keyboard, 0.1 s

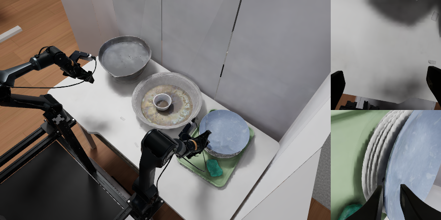R 188 1109 551, 59 67 45, 53 -74 42, 21. L -404 986 845, 24 94 24, 90 -12 -41, 99. Camera 1198, 0 83 55, 100 0 0

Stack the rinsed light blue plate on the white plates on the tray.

R> a6 r8 s2 i1
